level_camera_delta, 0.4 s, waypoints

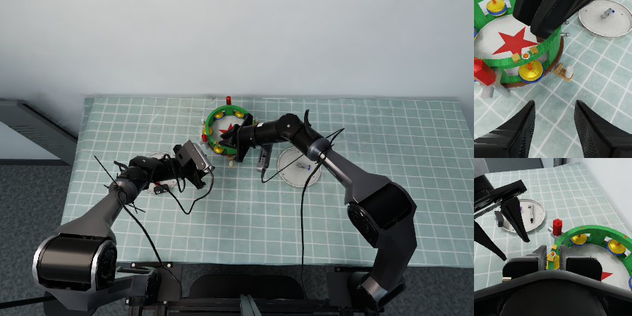R -35 694 349, -77 62 18, 22 -2 98, 15. L -92 736 293, 60 70 39, 54 0 -84, 39. Camera 851, 0 92 39, 100 0 0

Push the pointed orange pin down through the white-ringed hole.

R490504502499501497485 L500501500500500501499
